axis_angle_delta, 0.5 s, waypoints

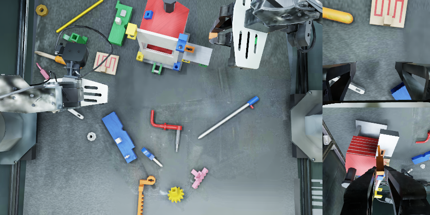R 182 -109 258, 13 30 -94, -99 11 -10, 11. L 100 208 66, 22 0 -98, -9 -100 -2, 61. Camera 2 -2 719, 8 1 -100, -1 -100 -1

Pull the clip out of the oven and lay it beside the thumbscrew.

right position: -1.0 -8.5 0.4; rotation: -0.84 -0.28 0.47 46.3; gripper: 0.0
left position: 2.0 -1.7 -1.2; rotation: -0.16 -0.97 -0.15 38.5; gripper: 3.8
